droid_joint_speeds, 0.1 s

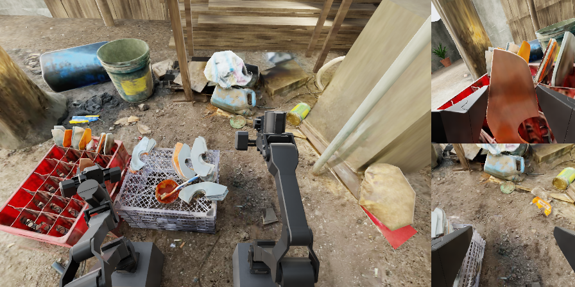R joints 0 70 74 -43 -1 1, 356 -226 282, 77 2 -64, 0 -100 -2, 86. L joints 25 60 10 48 -12 20, 281 403 182, 79 61 -4, 56 -75 -35, 47. Camera -127 -62 856, 62 -1 -78, 0 -100 2

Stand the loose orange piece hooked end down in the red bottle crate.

[0.00, 0.00, 0.00, 0.00, 0.00, 0.00, 0.00, 0.03, 0.10, -0.06, 0.16, 0.02, 0.00, 0.97]
